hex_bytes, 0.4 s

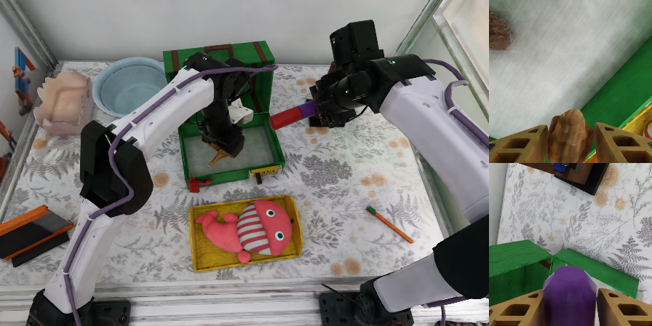R 200 486 421, -6 85 52, 38 50 -78, 33. L -12 618 375, 17 98 -12, 80 -21 -56, 32. Camera 702, 5 88 48, 100 -6 0

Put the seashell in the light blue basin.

800800800800800800FFF65162842286D948590B6C
